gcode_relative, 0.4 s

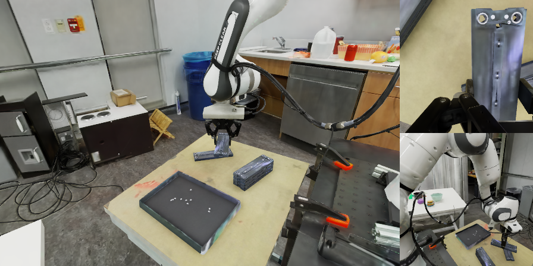R 541 -129 -25, 0 0 -100, 90 43 0, 53. Camera 180 489 398, 54 -70 -47, -81 -59 -4

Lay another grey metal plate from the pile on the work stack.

G91 G1 X-24.3 Y4.3 Z2.1 A0.0 B0.1 C32.1 S13.4
